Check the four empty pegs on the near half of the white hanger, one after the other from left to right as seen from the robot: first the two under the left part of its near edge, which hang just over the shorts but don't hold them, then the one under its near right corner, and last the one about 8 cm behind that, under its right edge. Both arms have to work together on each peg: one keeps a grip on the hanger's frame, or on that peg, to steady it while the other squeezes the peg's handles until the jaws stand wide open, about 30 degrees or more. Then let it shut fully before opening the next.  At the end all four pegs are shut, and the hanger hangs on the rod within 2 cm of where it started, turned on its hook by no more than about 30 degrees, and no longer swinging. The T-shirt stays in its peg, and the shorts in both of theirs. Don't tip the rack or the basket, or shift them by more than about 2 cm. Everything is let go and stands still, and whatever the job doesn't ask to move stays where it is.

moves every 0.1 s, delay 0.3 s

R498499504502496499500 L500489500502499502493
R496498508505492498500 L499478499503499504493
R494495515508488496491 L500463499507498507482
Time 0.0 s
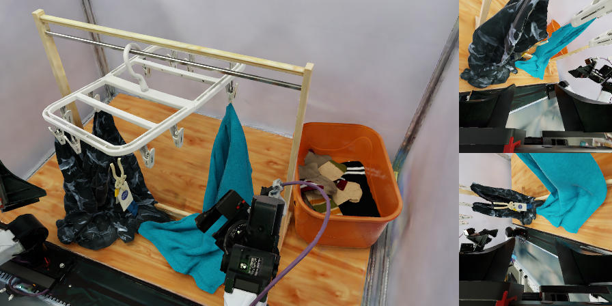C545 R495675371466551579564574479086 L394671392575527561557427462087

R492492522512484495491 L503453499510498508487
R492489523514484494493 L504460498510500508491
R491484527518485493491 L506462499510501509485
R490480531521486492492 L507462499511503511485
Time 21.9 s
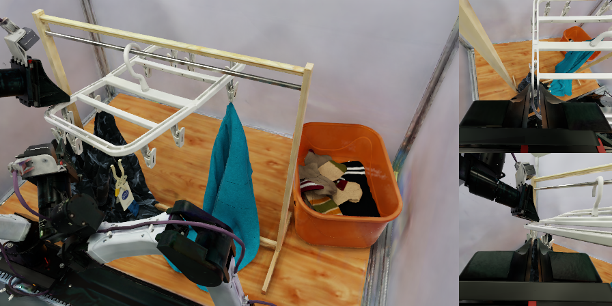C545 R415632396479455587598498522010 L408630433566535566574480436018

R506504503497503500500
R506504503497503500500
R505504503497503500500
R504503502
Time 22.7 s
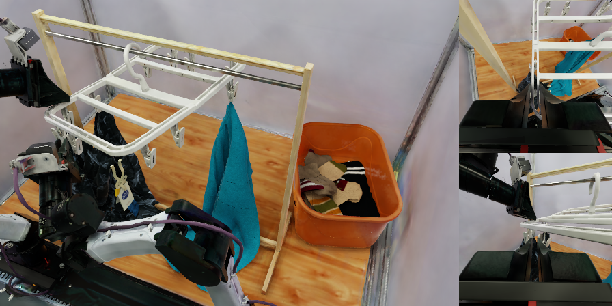C545 R416633397483457589598498518010 L408630433566535566574480436018

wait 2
R502499500
R506499500
R509499501
R512499501
R515499500
R516498499
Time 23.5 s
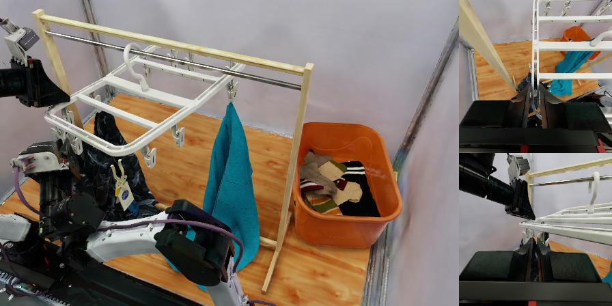C545 R417633397484457589599499517010 L408630433566535566574480436018

R516497498
R516496499
R515495500
R513495500
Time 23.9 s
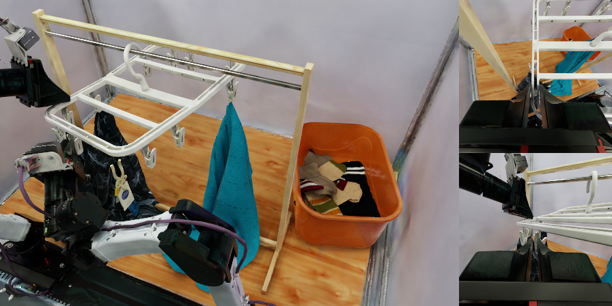C545 R419634398483458589598496517009 L409630433566536566575480436018

R512495501
R512495501
R508495500
R505495500
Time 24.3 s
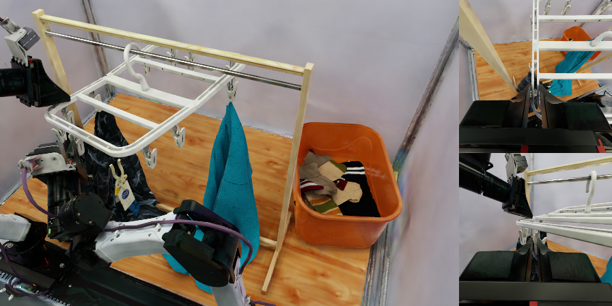C545 R420634397482458589598496518009 L409630433566536566575480436018

R503495496501498502500
R502495491501495502500
R502495491501495502500
R504495488501494502521
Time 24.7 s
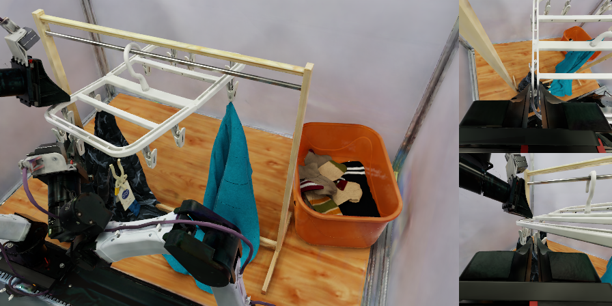C545 R420634397482458589598496518009 L409630433566535566575480437018

R504495487501493502521
R502499486501493501515
R500500485501492500500
R497501484501491499500
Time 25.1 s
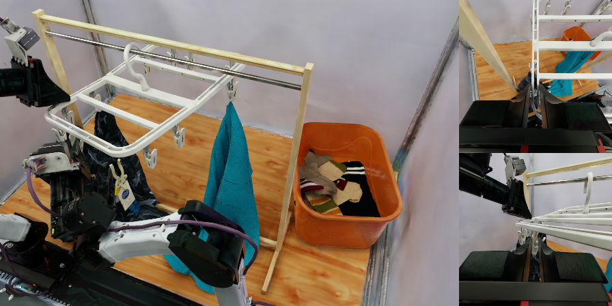C545 R422633397482457589598498519022 L409630433566535566575480437018

R495501482501490499500
R494500484501490499500
R492500486501492499500
R491502489501493499500
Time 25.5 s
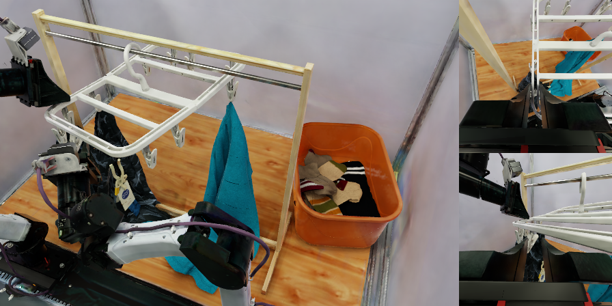C545 R425632395480458588598499521029 L409630433566535566575480437018

R489503490502494498500
R489504490502494498500
R490504490502494498500
R491503492501495498500
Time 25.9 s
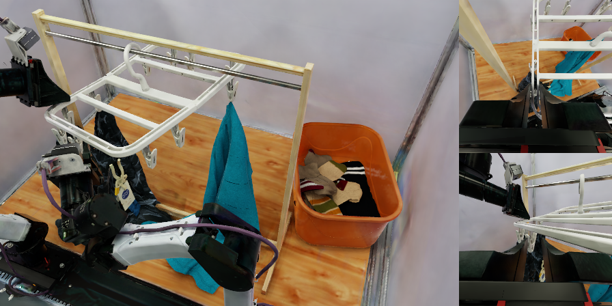C545 R426632394479458588597500524029 L409630433566535566575480437018

R495501495501497499500
R499498498
R501498499
R502498500
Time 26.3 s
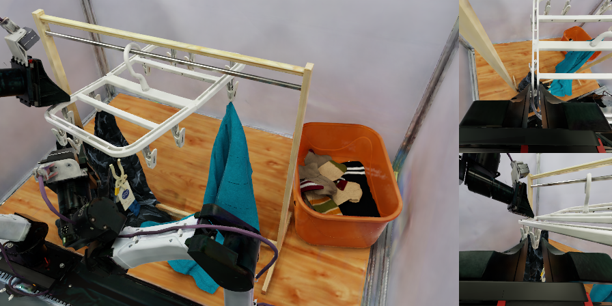C545 R423633392473457586596497529029 L409630433566535566575480437018

R502499500
hold
hold
hold
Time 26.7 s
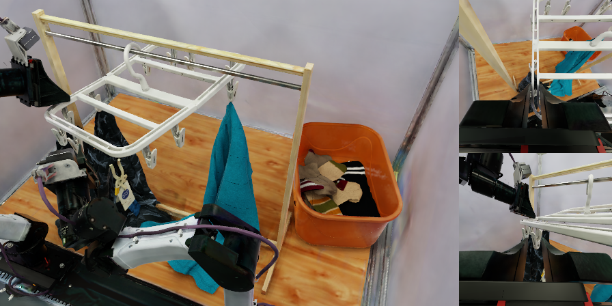C545 R423632391473457586596498529029 L409630433566535566575480437018

hold
R507501505499502501480
R512502508500503501480
R516502511500504501485
R516500512500505501500
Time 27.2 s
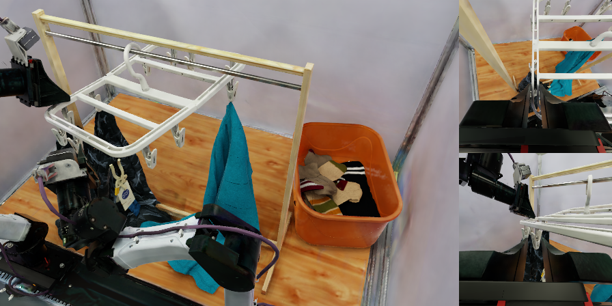C545 R423632391473457586596498529027 L409630433566535566575480437018

R513498514500506502500
R508497515500507502500
R505498515500507502500
R503498516500508502500
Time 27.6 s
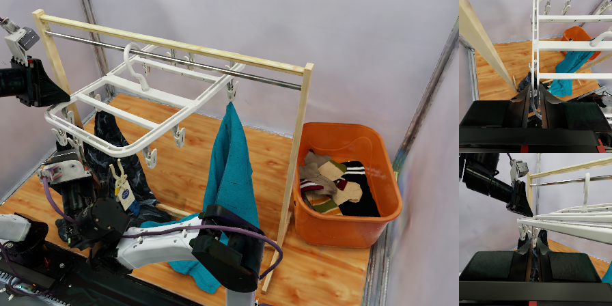C545 R425633393474457587596497527009 L409630433566535566575480437018

R502499517500509501500
R501500516499509501500
R503500514499508501500
R504499511499506501500
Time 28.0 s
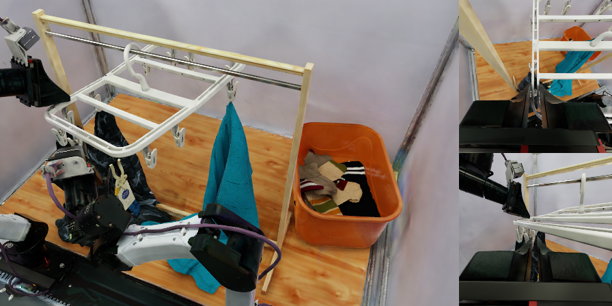C545 R426633395477456587597498525009 L409630433566535566575480437018

R505499510499506501500
R505499509499505501500
R504499509499505501500
R504499509499505501500
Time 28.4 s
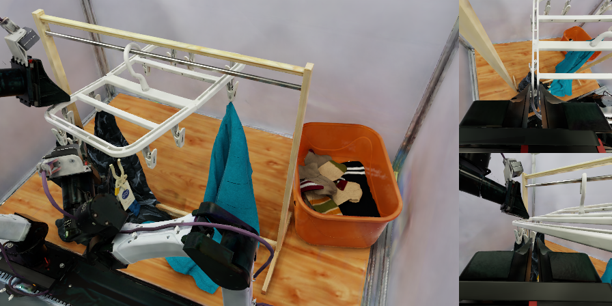C545 R425633396478456587597497523009 L409630433566535566575480437018

R503500508499505501500
R501502505499503500500
R500503502
hold
hold
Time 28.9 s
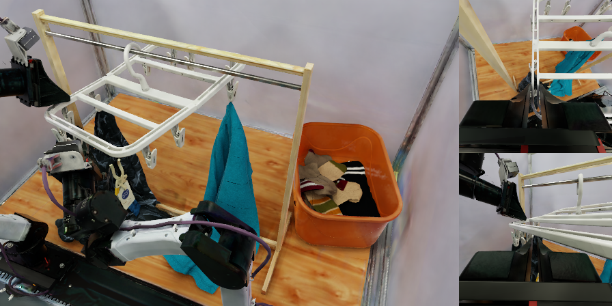C545 R426633398482456588598498519009 L409630433566535566575480437018

R497499500
R493499499
R490499499
R488500498
R487501497
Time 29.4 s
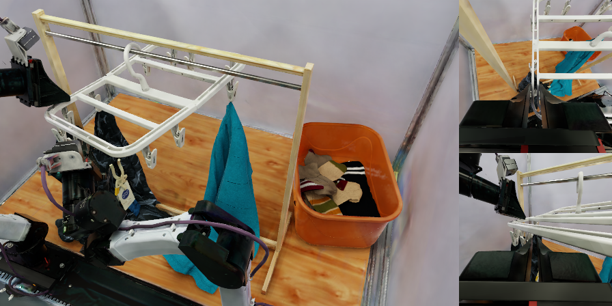C545 R426633398483457589598498518009 L409630433566535566575480437018

R487501496
R488500496
R488500495
R490500494
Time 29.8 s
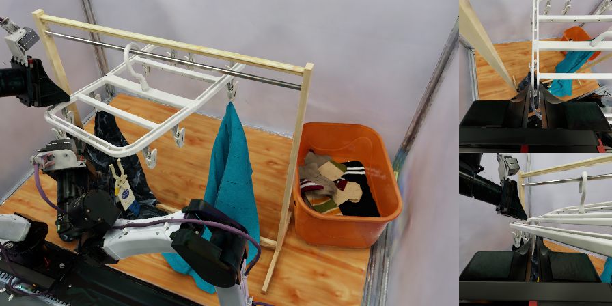C545 R424633399484457589599498517009 L409630433566535566575480437018

R492500493
R494500493
R494500493
R498500494
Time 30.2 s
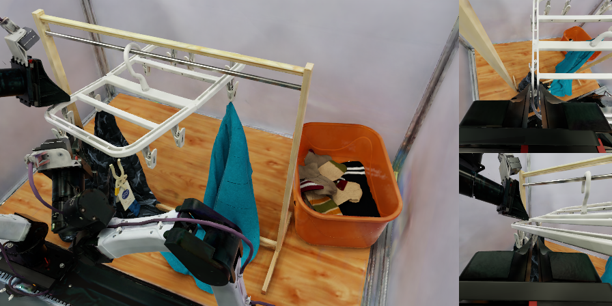C545 R422633400485457589599498516009 L409630433566535566575480437018

R501500494
R504500491500496500500
R507500488500494500500
R507500487500494500500
